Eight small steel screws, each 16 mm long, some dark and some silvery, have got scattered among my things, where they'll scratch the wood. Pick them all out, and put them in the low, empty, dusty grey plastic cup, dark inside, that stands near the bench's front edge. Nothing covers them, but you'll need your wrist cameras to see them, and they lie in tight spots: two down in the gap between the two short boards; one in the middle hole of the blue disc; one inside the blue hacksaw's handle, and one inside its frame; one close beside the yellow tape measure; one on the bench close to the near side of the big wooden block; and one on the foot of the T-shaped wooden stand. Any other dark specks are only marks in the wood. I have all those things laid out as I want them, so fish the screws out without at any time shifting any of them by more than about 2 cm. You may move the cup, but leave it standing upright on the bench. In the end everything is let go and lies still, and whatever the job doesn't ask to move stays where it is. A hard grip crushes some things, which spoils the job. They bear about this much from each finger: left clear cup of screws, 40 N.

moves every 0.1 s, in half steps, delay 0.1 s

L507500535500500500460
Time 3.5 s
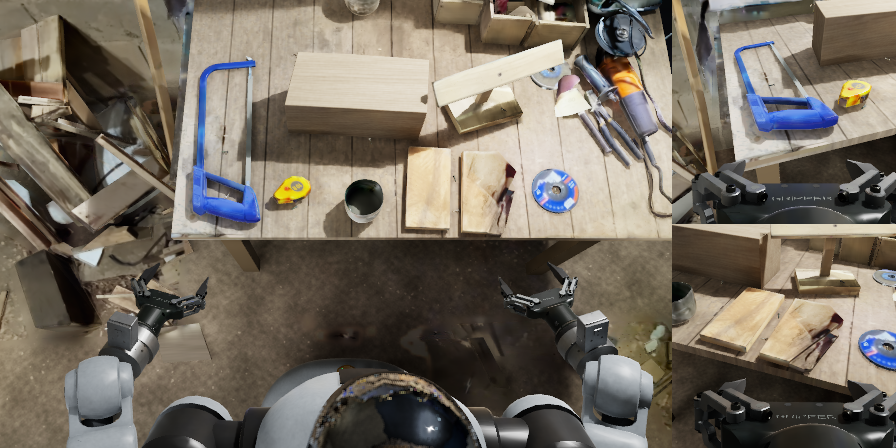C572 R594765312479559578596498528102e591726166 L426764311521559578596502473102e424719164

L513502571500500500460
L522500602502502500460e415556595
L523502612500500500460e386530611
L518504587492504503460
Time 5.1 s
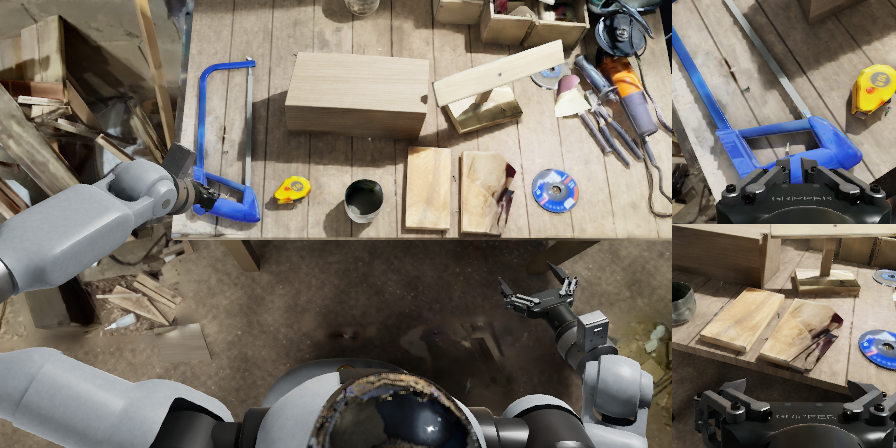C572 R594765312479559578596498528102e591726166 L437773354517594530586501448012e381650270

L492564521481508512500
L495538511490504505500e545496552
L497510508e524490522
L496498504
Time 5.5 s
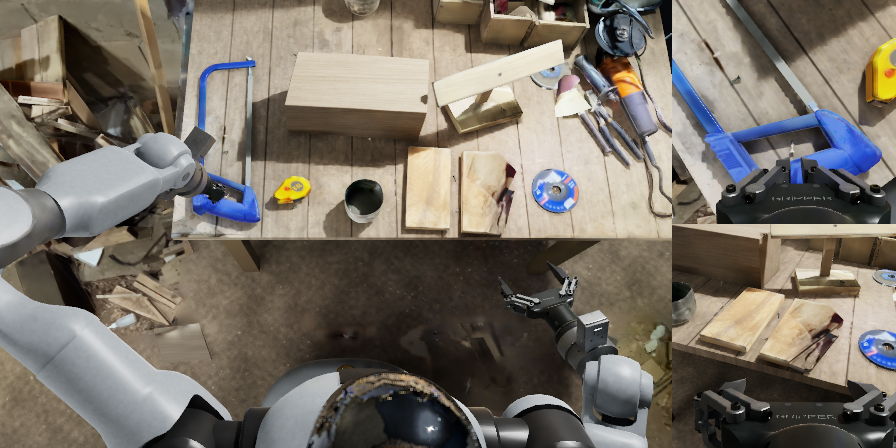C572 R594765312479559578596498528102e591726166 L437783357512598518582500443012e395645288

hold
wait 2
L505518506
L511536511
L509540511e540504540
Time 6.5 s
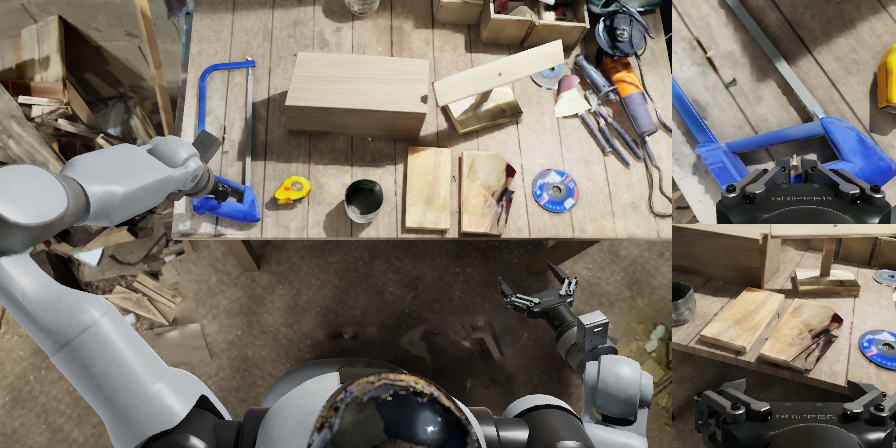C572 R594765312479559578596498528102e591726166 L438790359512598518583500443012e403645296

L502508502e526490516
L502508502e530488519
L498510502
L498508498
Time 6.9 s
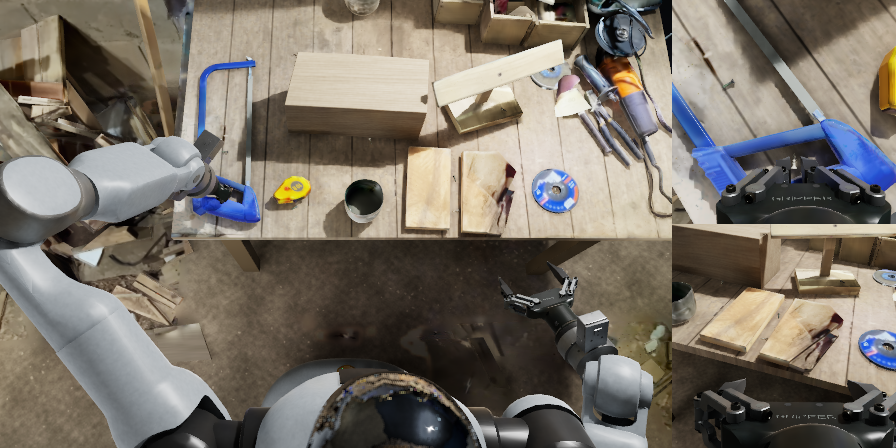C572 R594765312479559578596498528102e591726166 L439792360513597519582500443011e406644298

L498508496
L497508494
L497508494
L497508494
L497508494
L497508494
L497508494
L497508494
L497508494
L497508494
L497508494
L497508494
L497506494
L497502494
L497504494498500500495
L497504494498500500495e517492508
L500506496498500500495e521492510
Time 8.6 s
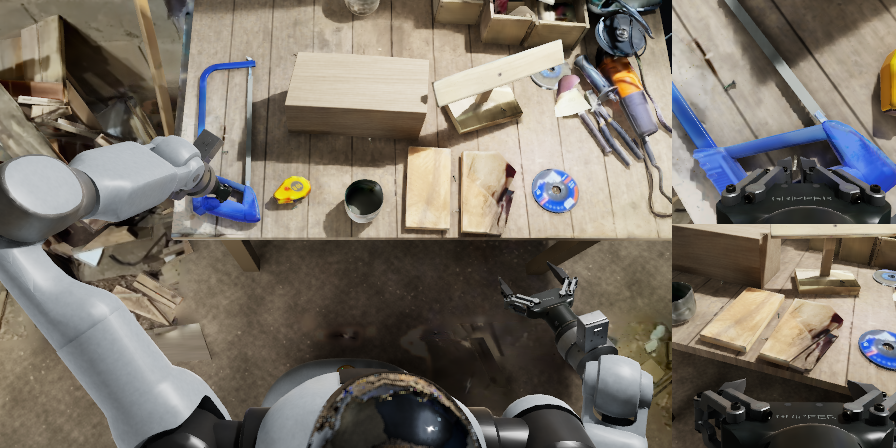C572 R594765312479559578596498528102e591726166 L439792360513597519583500444007e407644298

L500504496498500502495
L499492494
L497478490
L495454488
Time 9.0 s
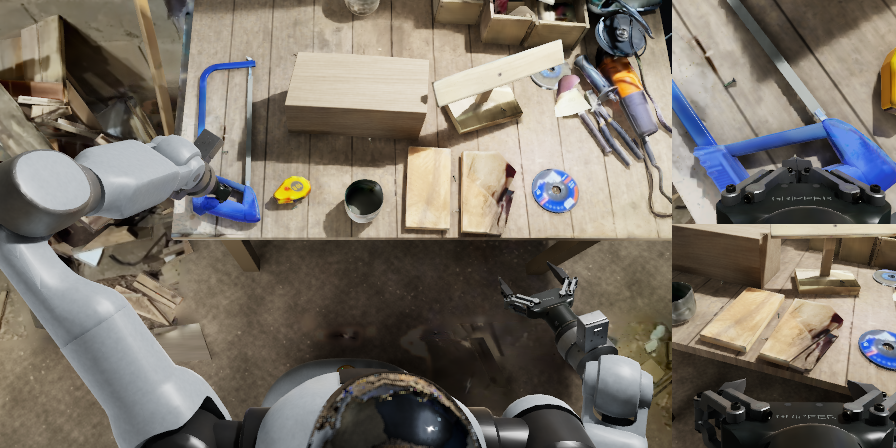C572 R594765312479559578596498528102e591726166 L439792360512598518583500444001e409643299

L492438485
L497458488500500498508
L499488494e508484495
L499504492e511494505
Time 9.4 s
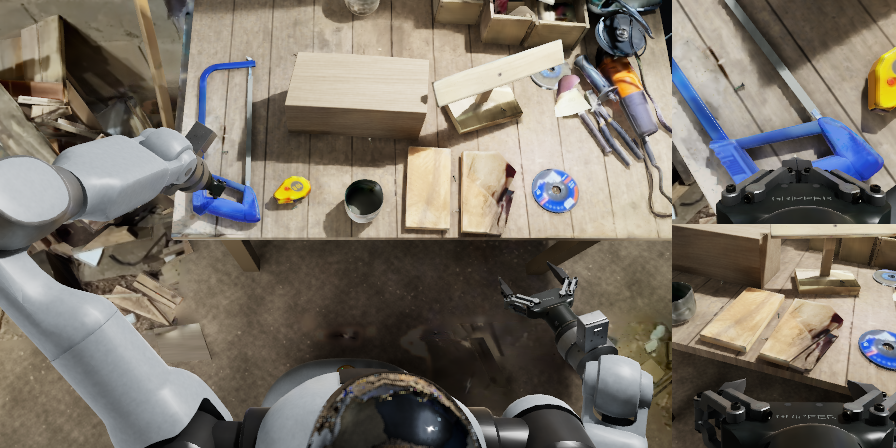C572 R594765312479559578596498528102e591726166 L438781359512598519583500444001e407636294

hold
hold
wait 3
L516474494
L531446489502502500500
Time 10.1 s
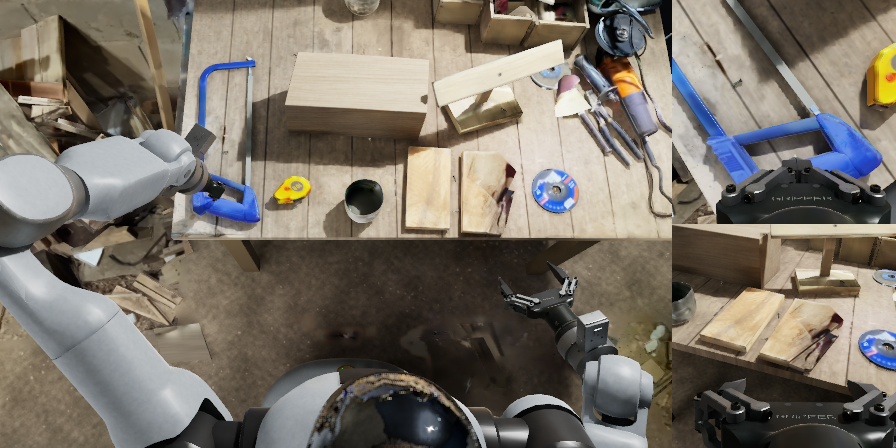C572 R594765312479559578596498528102e591726166 L438781358512598518583500444002e409634294

L577454491504504498500
L617478489504506496500
L639492485501508494500e557486531
L635496485502508496500e561490532
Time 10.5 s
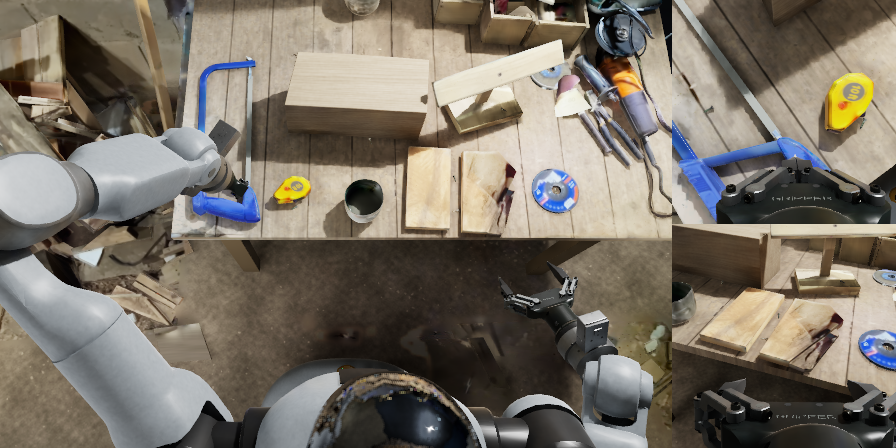C572 R594765312479559578596498528102e591726166 L454774356515597520582499443002e413629294

L631496487504508496500
L633496487504508496500
L632494489504506496500
L634494491504506496500
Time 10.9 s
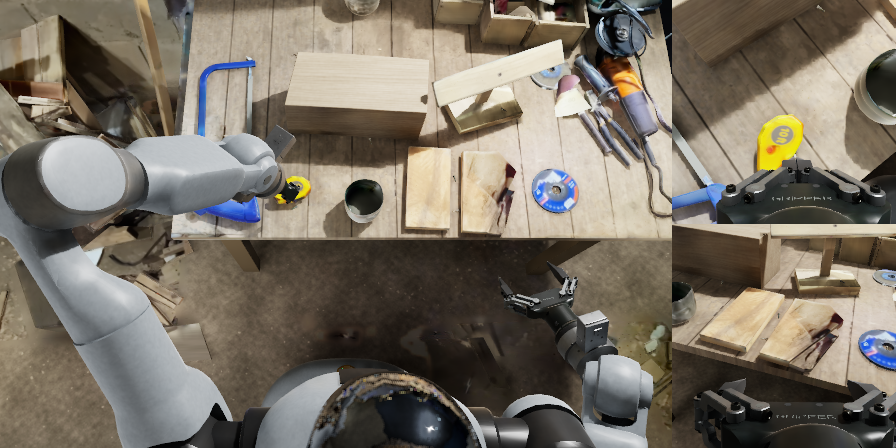C572 R594765312479559578596498528102e591726166 L481773355518596522579499439002e425629300

L632498491504506496500
L634500491504508496500e548532536
L612504495504506496500e529542533
L592508495502504496500
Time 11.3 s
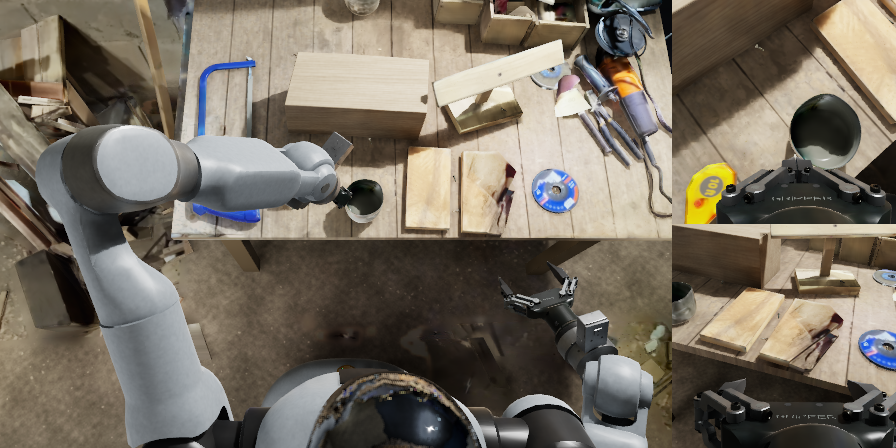C572 R594765312479559578596498528102e591726166 L507772353522595523577498436002e436632306

L548506497
L516500502e501512506
L498500504e490508501
hold
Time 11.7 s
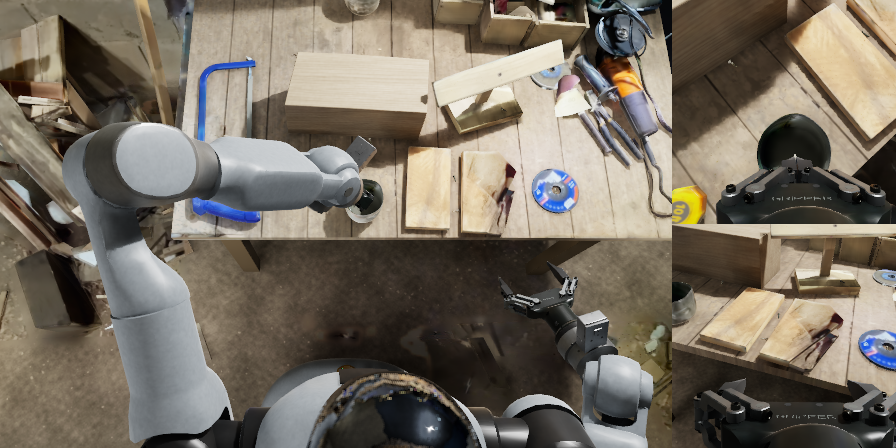C572 R594765312479559578596498528102e591726166 L515773352523594524576497435002e440636309

hold
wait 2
L507522507
L511544513
L515560515e503568530
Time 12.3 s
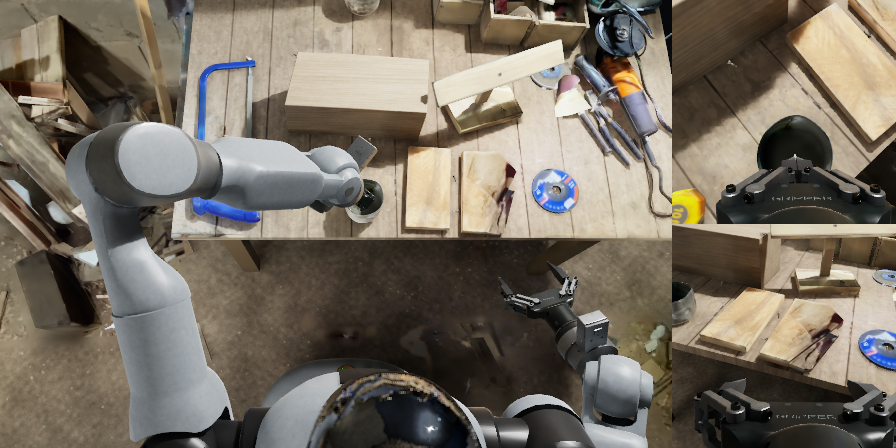C572 R594765312479559578596498528102e591726166 L516774353524594524576497435002e440637310

L516566519e497578530
L511544513500498498514
L507520509500498500509
L505504508500500500506
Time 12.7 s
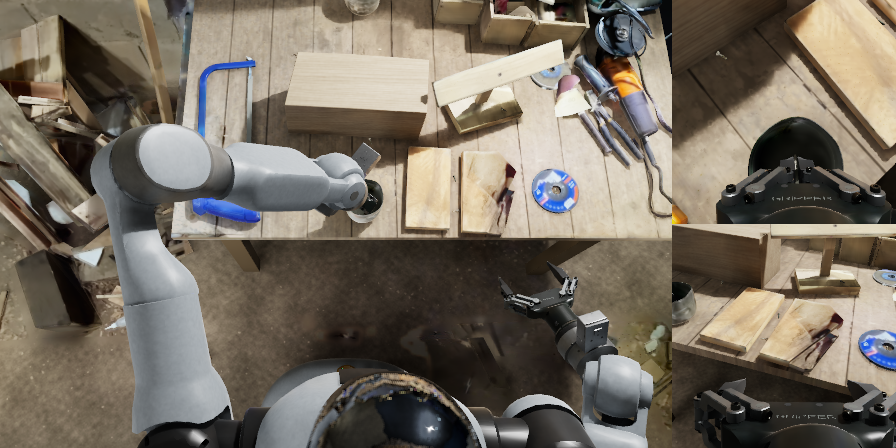C572 R594765312479559578596498528102e591726166 L518786355523594523576497435004e441649315

Le490512503
Le488510501
hold
hold
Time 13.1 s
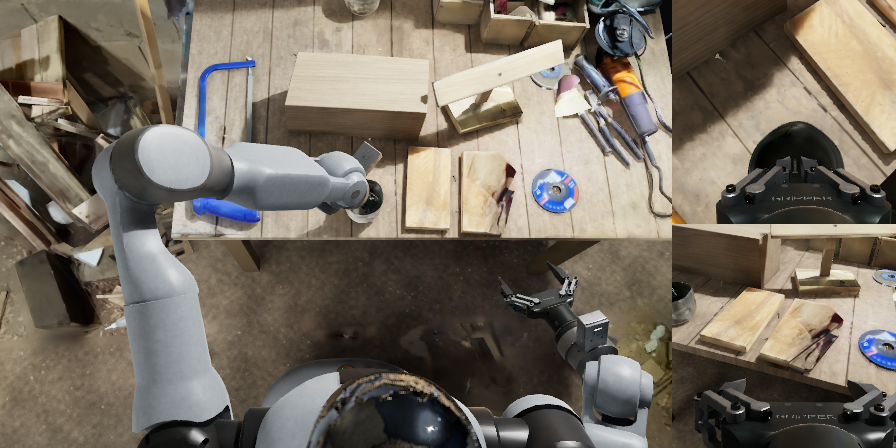C572 R594765312479559578596498528102e591726166 L519787356523594523576497435011e440651315

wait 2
L491468491
L482436484
L465408475504504498500
L450404465506508495500e414436446
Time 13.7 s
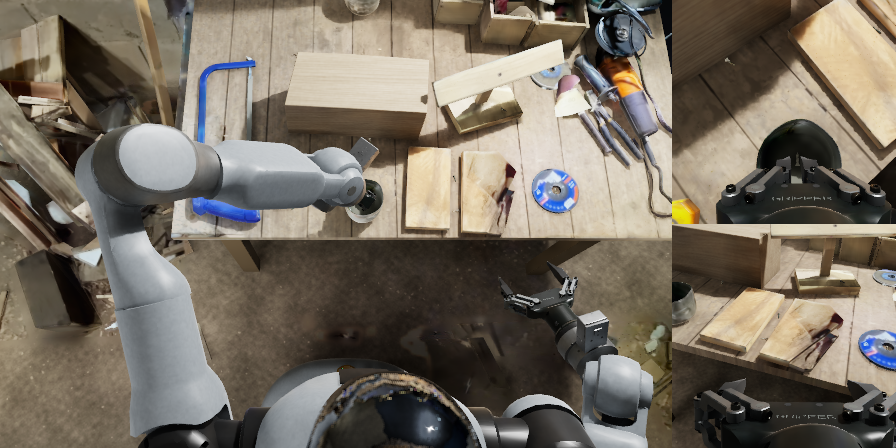C572 R594765312479559578596498528102e591726166 L516778355524594524576498435011e435646312

L414450466506512495500e396464444
L392500468506514495500
L375530472504510496500
L381528475505512493500
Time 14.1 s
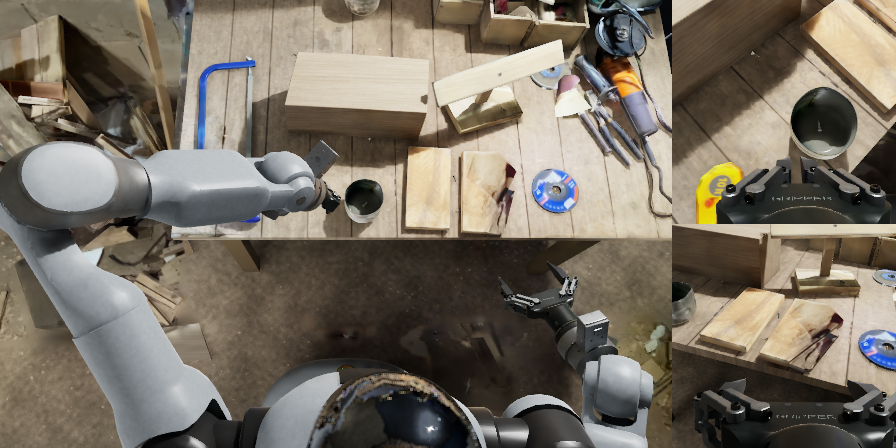C572 R594765312479559578596498528102e591726166 L498770351529592527570499429011e415639301

L381532479505512493500
L381536479506510495500
L429548495504506496500
L476558506502504496500
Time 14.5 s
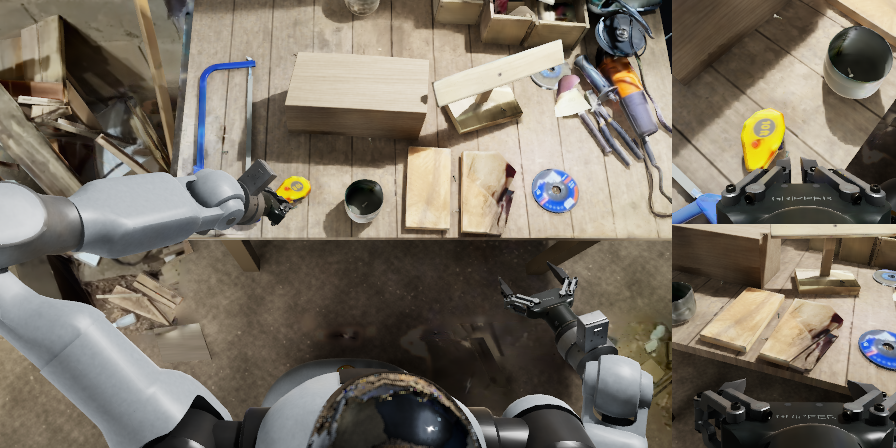C572 R594765312479559578596498528102e591726166 L476776348534589529564501423011e398643290

L499538506
L498514502
hold
hold
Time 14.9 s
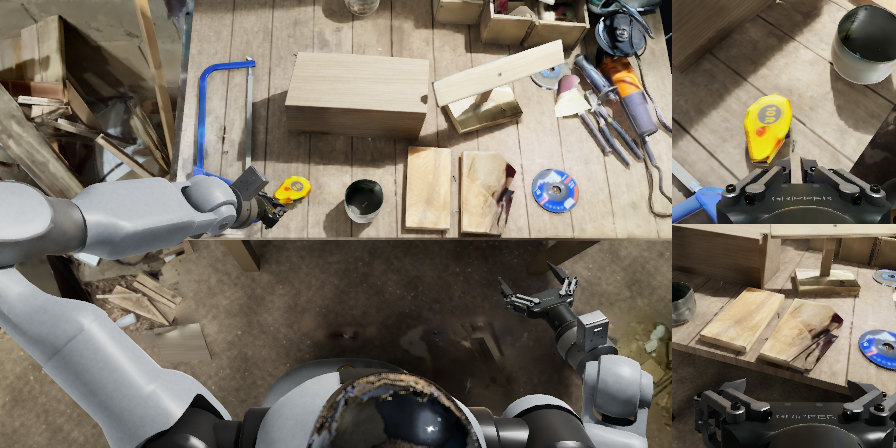C572 R594765312479559578596498528102e591726166 L473783349536589529563500422011e397647292

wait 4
L509518507
L517538514
L515540515
L511530513
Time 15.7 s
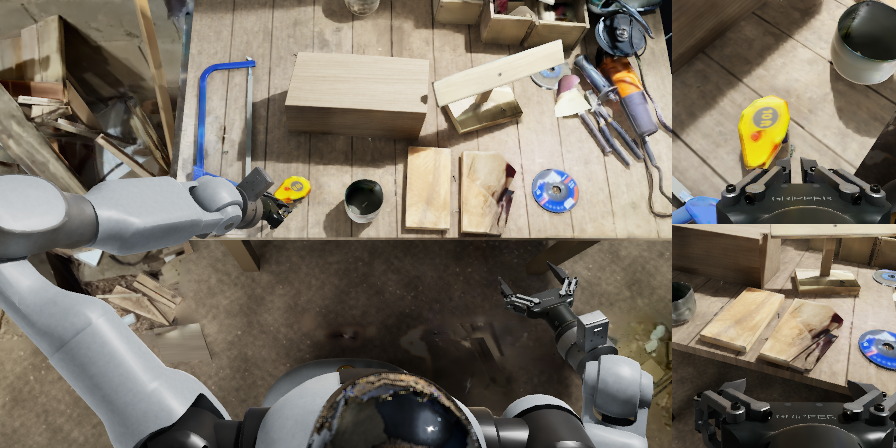C572 R594765312479559578596498528102e591726166 L476788350536589529562500422011e400650295

L507518511
L505512508
L501508506
L500506504
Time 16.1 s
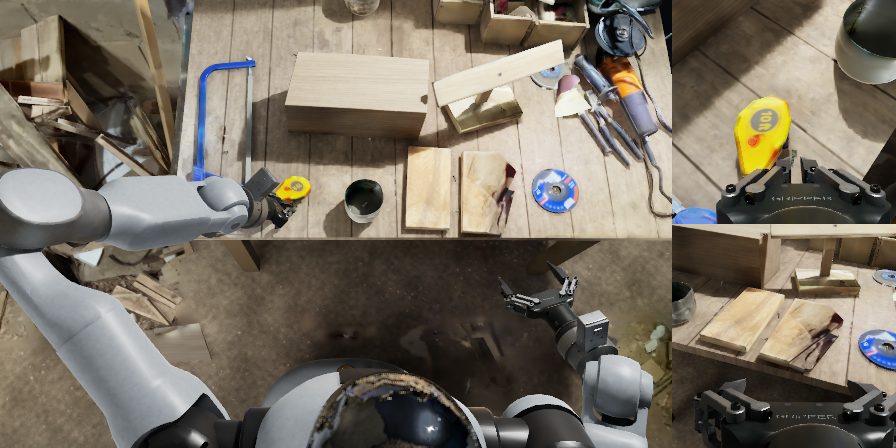C572 R594765312479559578596498528102e591726166 L477791351536589529562500422011e402652299

L500506502500498502495
L500506500500498502495
L498506498498500500495
L496506498498500500495
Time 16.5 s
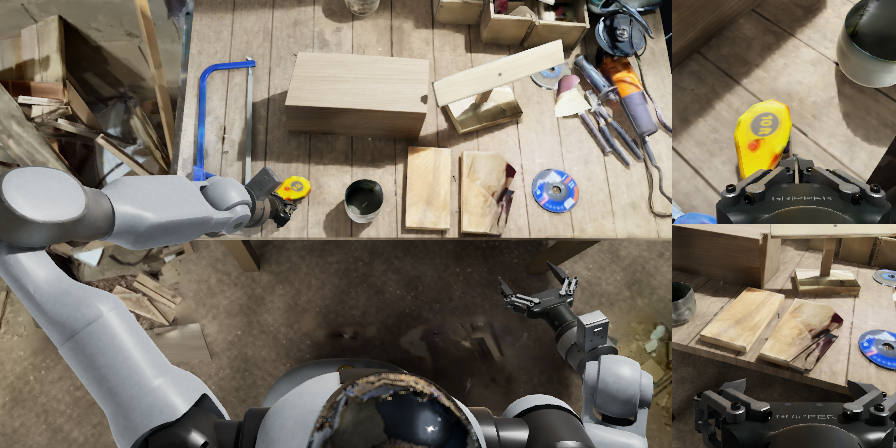C572 R594765312479559578596498528102e591726166 L478792352536588530563501422005e403653299

L489494495
L485482491
L478458484
L476442476
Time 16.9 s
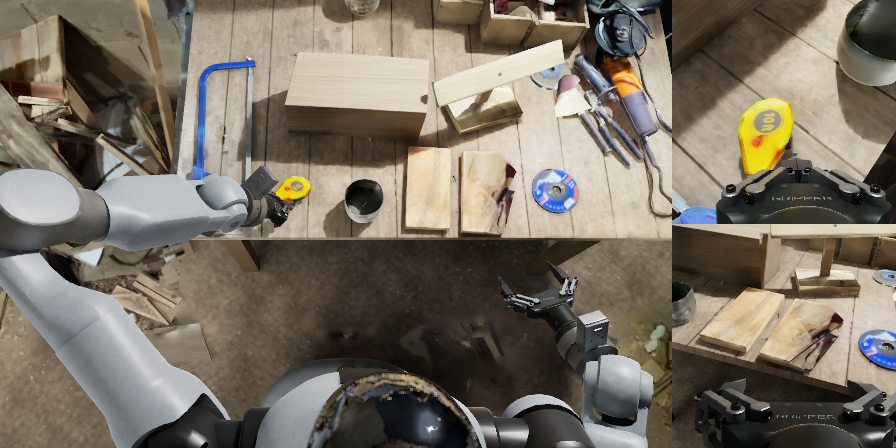C572 R594765312479559578596498528102e591726166 L476789351536589529563500422001e401651297

L484462483500500500508e468484463
L497490490e482502484
L501502494
hold
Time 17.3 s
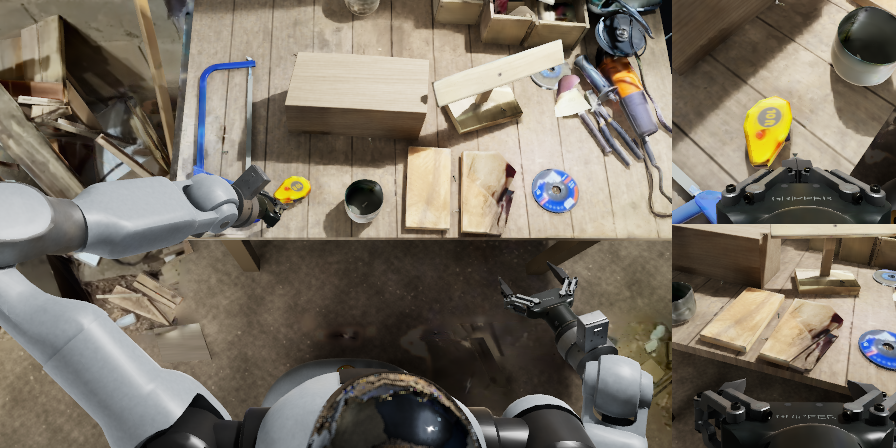C572 R594765312479559578596498528102e591726166 L474783349536589529563500422002e397648292

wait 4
L503474494498498500500
L507450489498496502500
L554450501496492502500
L597468507492490505500
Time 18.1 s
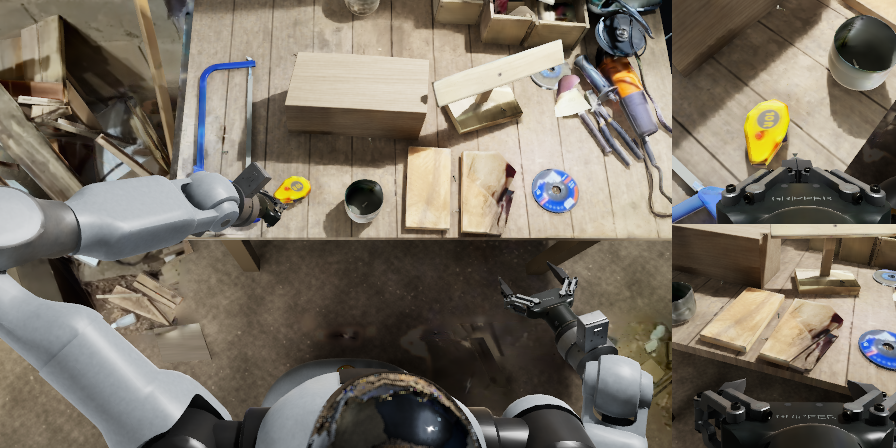C572 R594765312479559578596498528102e591726166 L474779348534589529564500423002e396646290

L620476513492492505500
L614480517492490505500
L612488519492488505500
L614492519495488507500
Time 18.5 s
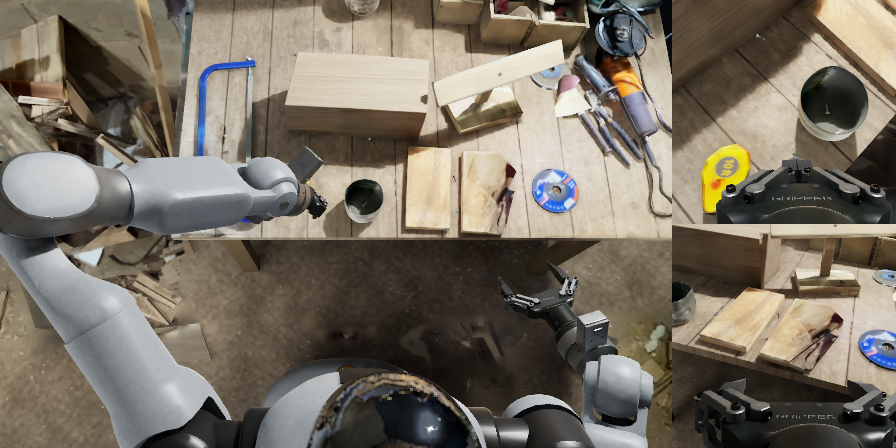C572 R594765312479559578596498528102e591726166 L498773350528592525571497430002e413643302

L594500515494490505500
L576504513496492502500
L533504513e546498516
L513500507e522494504
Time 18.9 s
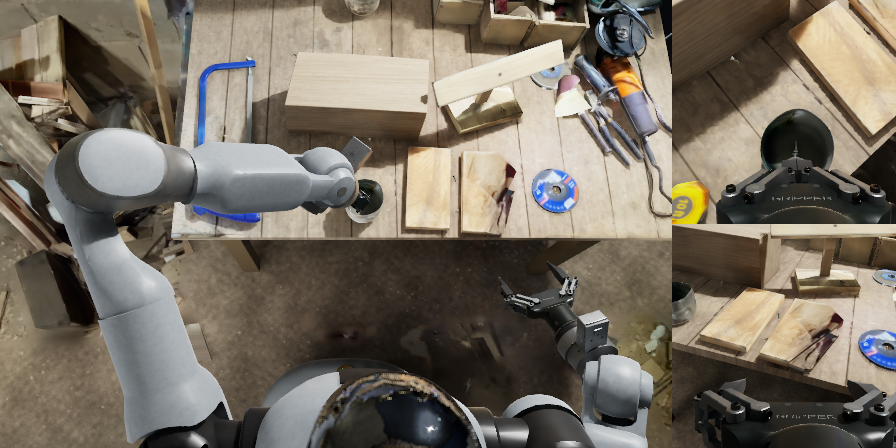C572 R594765312479559578596498528102e591726166 L515773351524594523576497435002e430644310

L497498508
L500500502
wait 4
L507522507
L511544513
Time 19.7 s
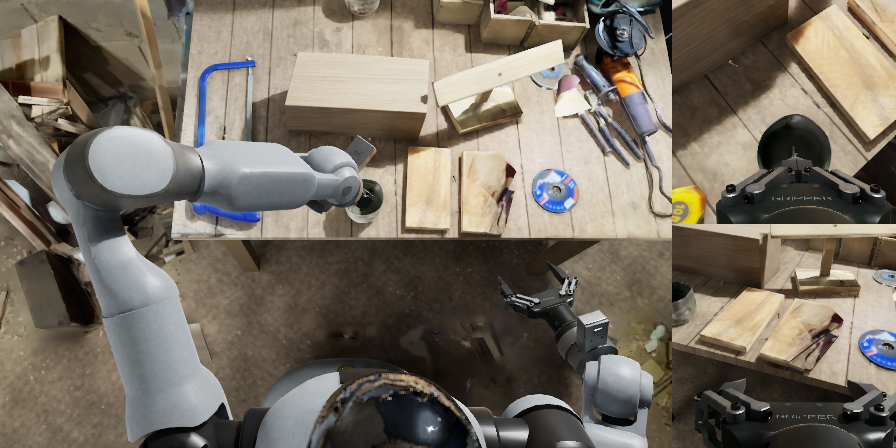C572 R594765312479559578596498528102e591726166 L516773352524594524576497435002e432643311

L513564515
L514568517
L509546513500500502514
L503524508500500502512
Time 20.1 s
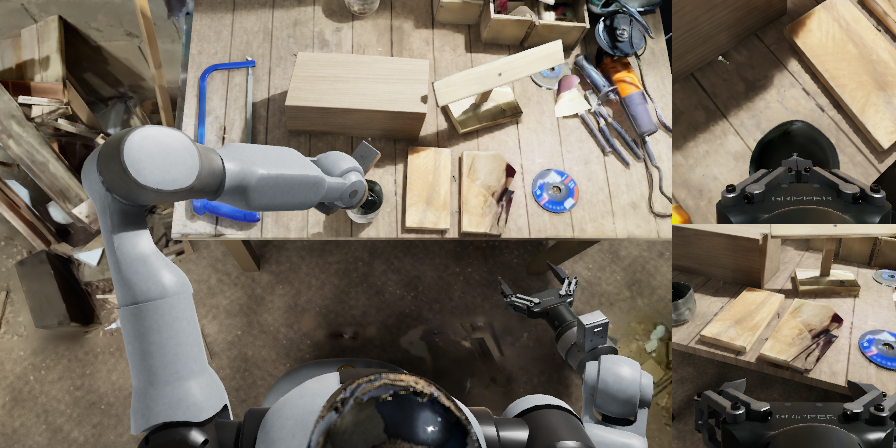C572 R594765312479559578596498528102e591726166 L519785355524594524576497435003e437651315

L503506506500500500509e492518503
L500504500e488516501
hold
hold
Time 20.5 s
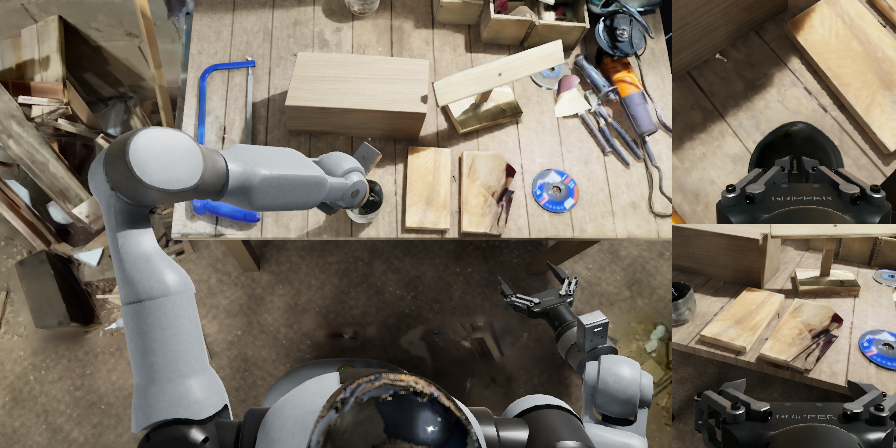C572 R594765312479559578596498528102e591726166 L519787356524594523576497435013e437653316

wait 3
L491462489
L480424480
L456402484502512498500
L434406486502524498500
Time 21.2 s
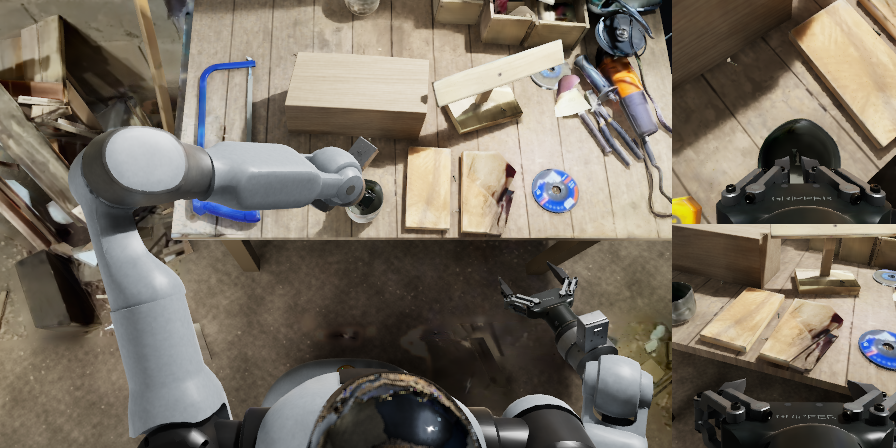C572 R594765312479559578596498528102e591726166 L517779355523594524577497436013e434649313

L399452514502526500500
L383494535500526500500e442474459
L366518547498524500500e459482470
L367510561504526500500
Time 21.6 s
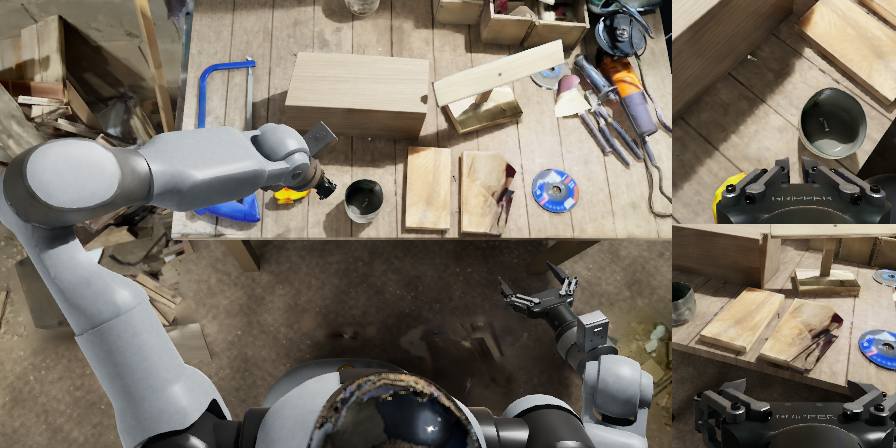C572 R594765312479559578596498528102e591726166 L496769357529594519560497420013e417641303

L367512561504526500500
L369512557502524498500
L369512561502524498500
L365514561502524500500
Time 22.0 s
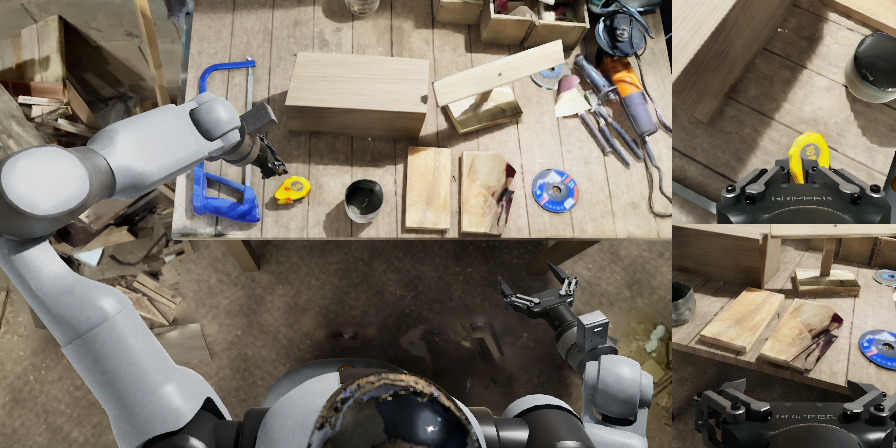C572 R594765312479559578596498528102e591726166 L471771368534593514542498409013e410642300

L365512563504526500500
L363510563504526500500
L361514564504524502500
L362516566504524502500
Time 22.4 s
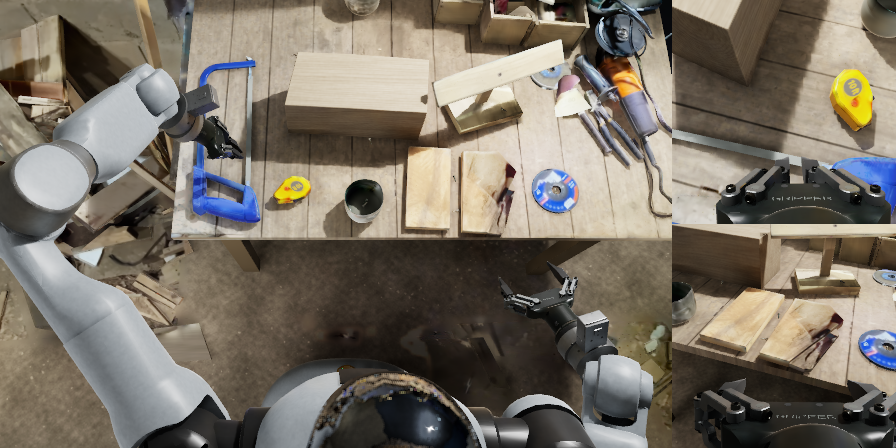C572 R594765312479559578596498528102e591726166 L449774377538592508524498403013e408649301

L408536549502518502500
L458554540504512502500e517582527
L496536518502506500500e509548515
L499510508
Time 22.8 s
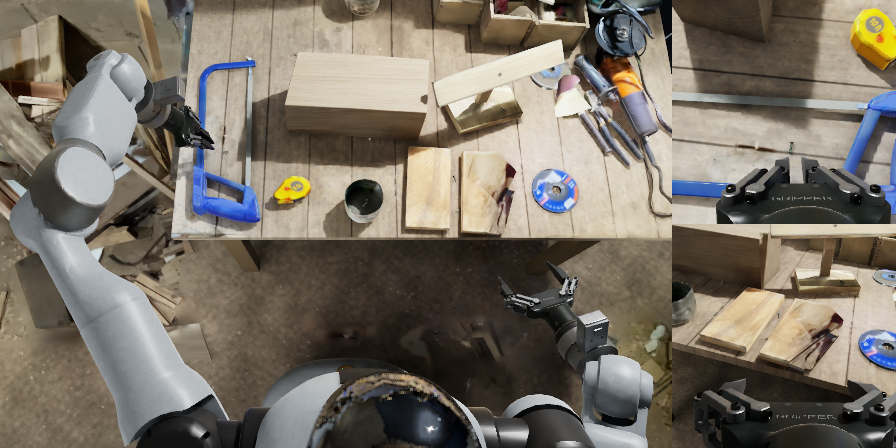C572 R594765312479559578596498528102e591726166 L431782386538592504510500400013e411664307

L501494506
L502496502
hold
hold
hold
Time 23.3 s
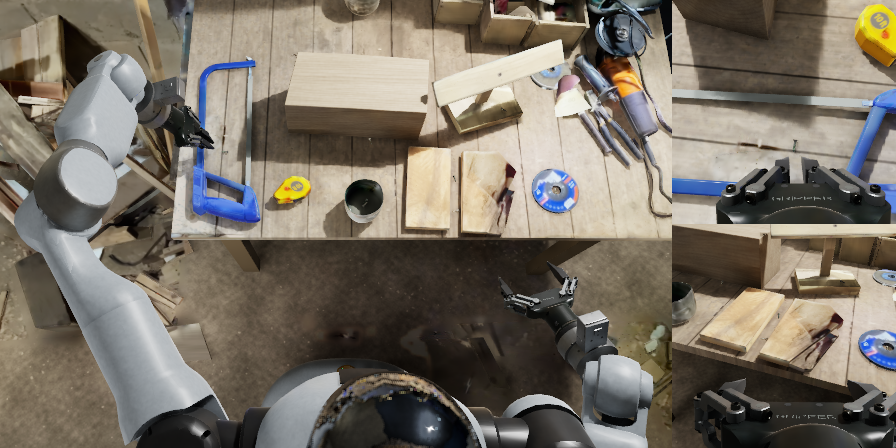C572 R594765312479559578596498528102e591726166 L430783387538592504510500401013e411666308

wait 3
L510520501
L520540500
L522546500
L514534501
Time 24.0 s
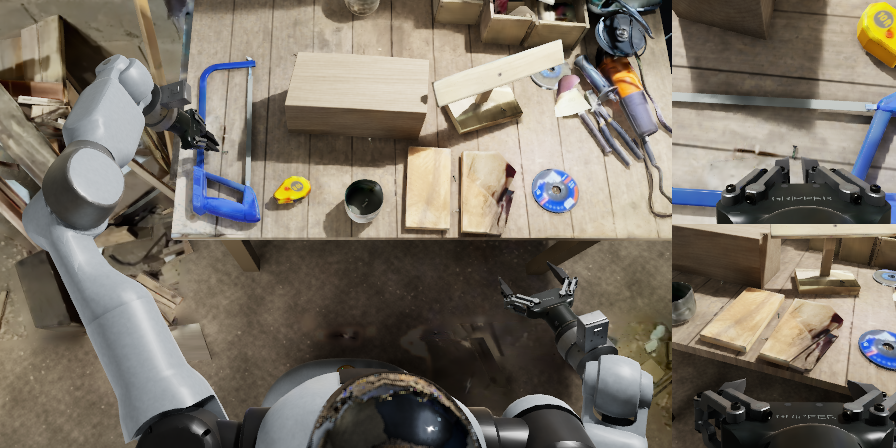C572 R594765312479559578596498528102e591726166 L433787387538592504510500400013e412669309

L507520505
L504514504
L504510504
L504508504
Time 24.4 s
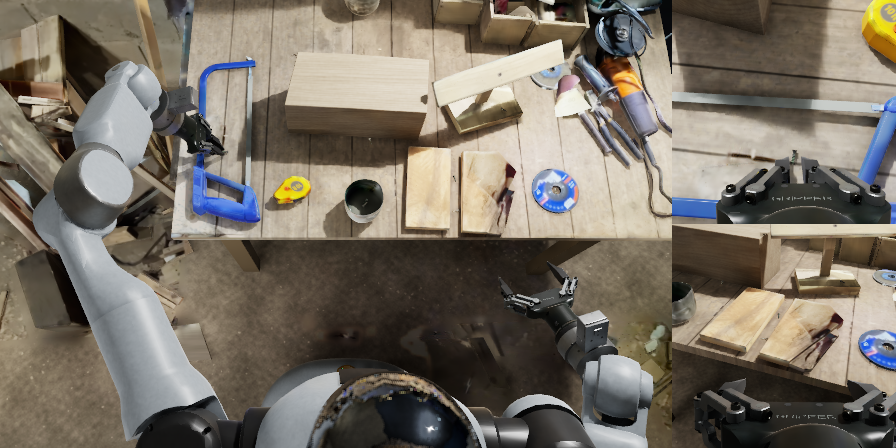C572 R594765312479559578596498528102e591726166 L435791387538592503510500401013e414671310

L502506504502500500495
L502506500500502500495
L502506498500502500495
L502506498500500500495
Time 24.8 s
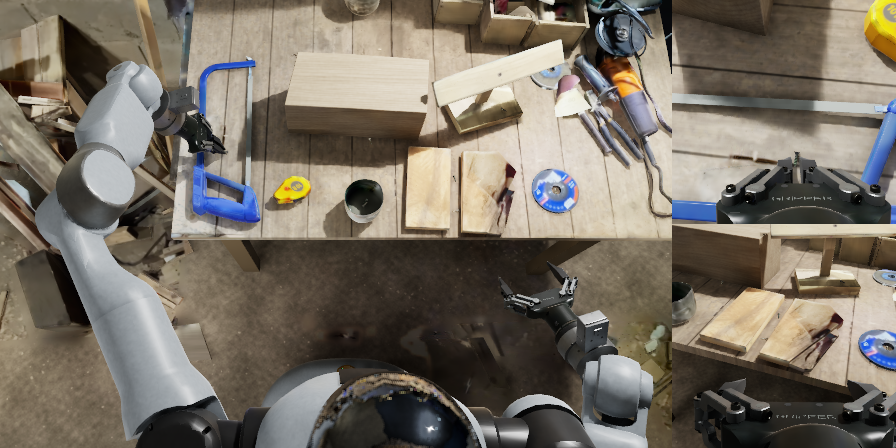C572 R594765312479559578596498528102e591726166 L435792387538592504510500400008e414672310

L496494498500500500495
L490480497
L478456498
L470440497
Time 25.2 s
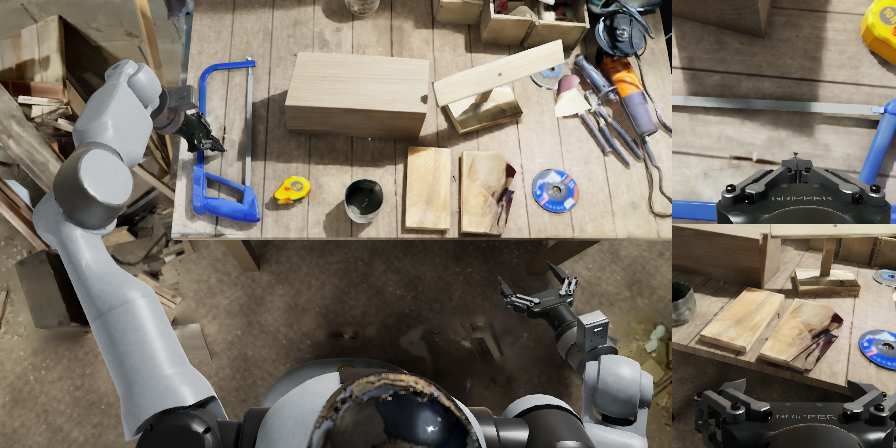C572 R594765312479559578596498528102e591726166 L434789387538592504509500400002e413670310

L478460498
L492488499500500500508
L499504494
L498504496
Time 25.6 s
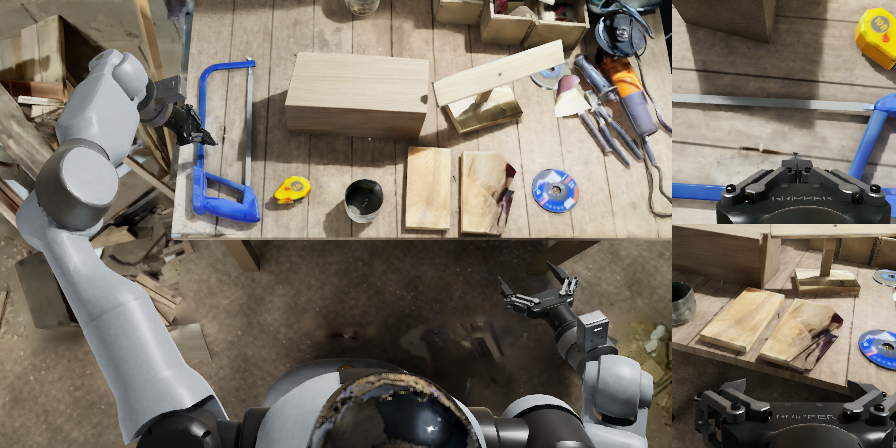C572 R594765312479559578596498528102e591726166 L431782387538592504510501400002e411666308

L498502496
hold
hold
hold
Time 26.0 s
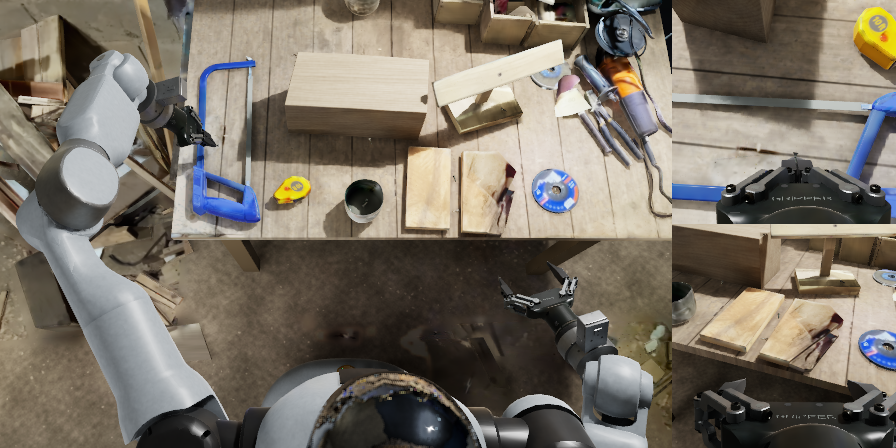C572 R594765312479559578596498528102e591726166 L431783387538592504509500400002e411666308

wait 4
L509474493
L519448484500496500500
L565454470500492498500
L608482451498492496500
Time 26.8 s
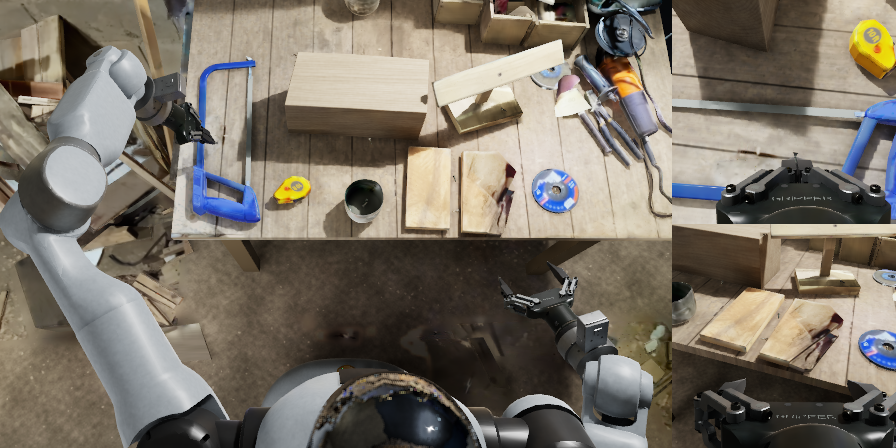C572 R594765312479559578596498528102e591726166 L432777386538592505511501401002e409661306

L634498435495494494500
L633496439495494494500
L633492441497494494500
L633494443498494496500e497486494
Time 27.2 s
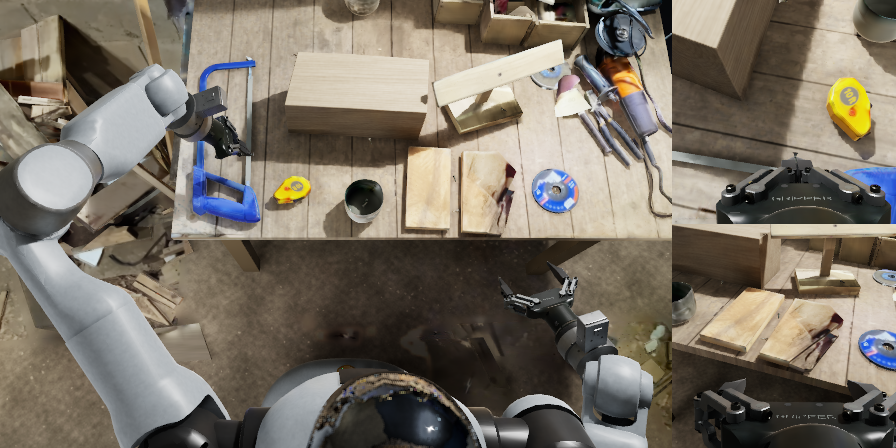C572 R594765312479559578596498528102e591726166 L457774376540592508519500402002e408650302

L633494441498494496500e500496498
L633492443497494494500
L629492439498494496500
L629490443498494496500
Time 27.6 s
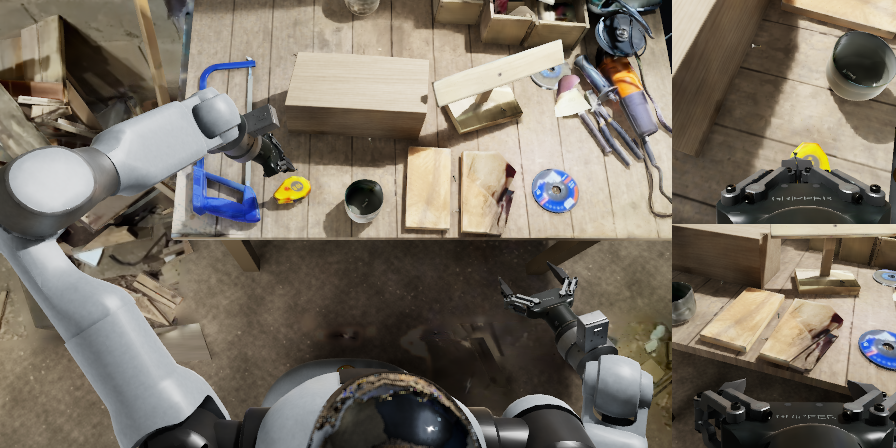C572 R594765312479559578596498528102e591726166 L482773367541591510526499403002e410648302

L629494441498494496500
L627500444498492496500
L605508448498496496500
L584510456498498498500
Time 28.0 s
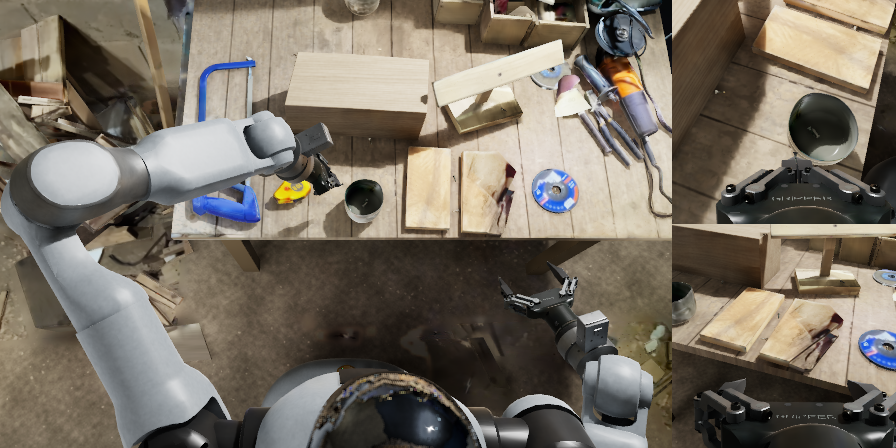C572 R594765312479559578596498528102e591726166 L504772358542590512532498405002e415648306

L542508476
L519502488e517494506
Le508492501
hold
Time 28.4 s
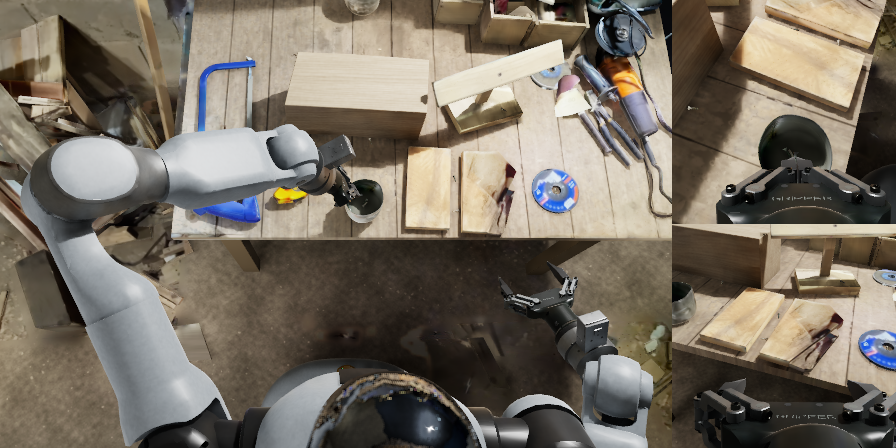C572 R594765312479559578596498528102e591726166 L514773353543589512532497405002e420649308

hold
hold
L513522505
L525546506
L531562505
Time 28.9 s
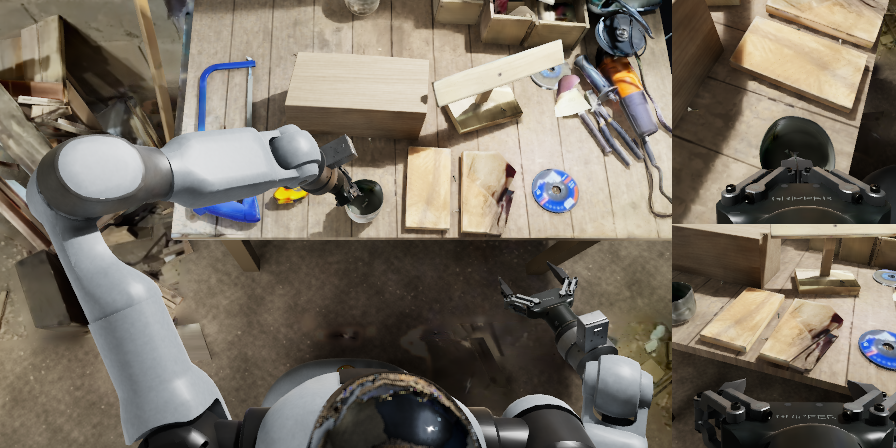C572 R594765312479559578596498528102e591726166 L515776353543590512532497405002e422650310

L533562509
L523542510500498500514e534522519
L511520507500498500510e523506510
L501506508500500500506
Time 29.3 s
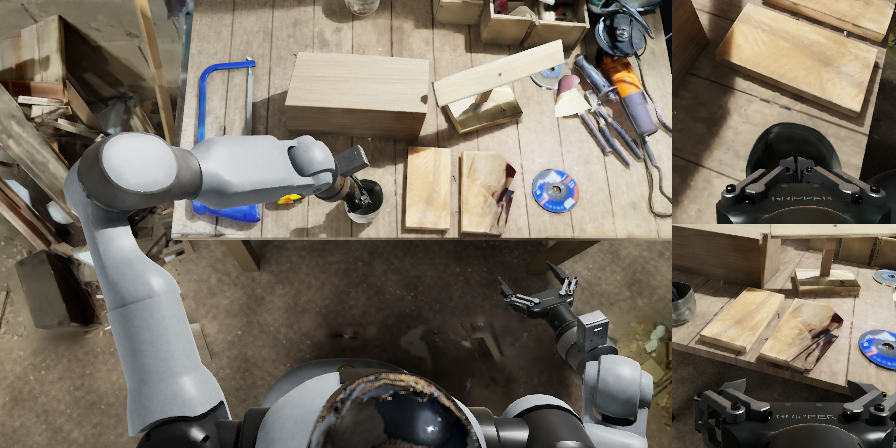C572 R594765312479559578596498528102e591726166 L521786354543590511533496406005e429657314

L498502504
hold
hold
hold
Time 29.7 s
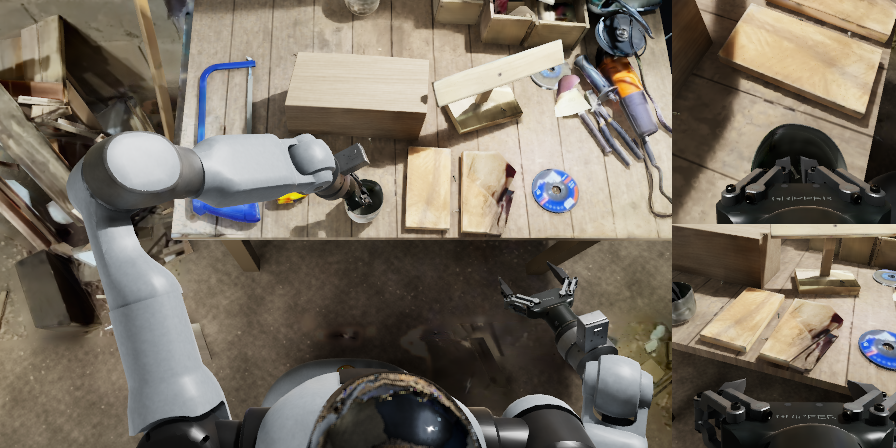C572 R594765312479559578596498528102e591726166 L521786355543589511533496406012e429656314

R487500531500500500460 L487476495
R472500565500500500460 L475450492
R458496590502498500460 L457422492
R457498595502498500460e613514584 L448410485
